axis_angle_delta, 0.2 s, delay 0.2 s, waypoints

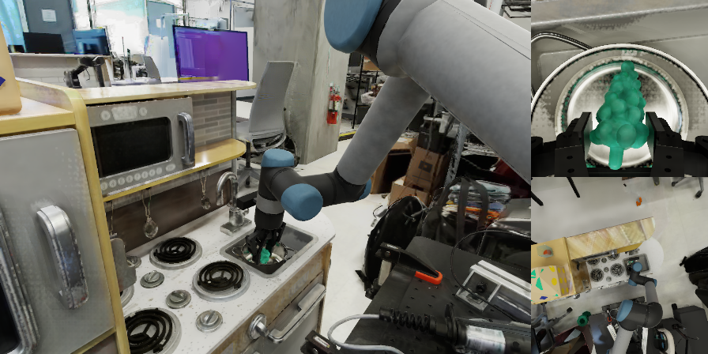R 689 -161 -16, 13 0 -99, -5 -100 -1, 40. Camera 225 394 496, 60 -71 -36, -76 -65 3

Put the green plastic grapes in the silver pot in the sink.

position: 0.1 -0.2 -0.2; rotation: -0.89 -0.10 -0.45 0.3; gripper: 0.0
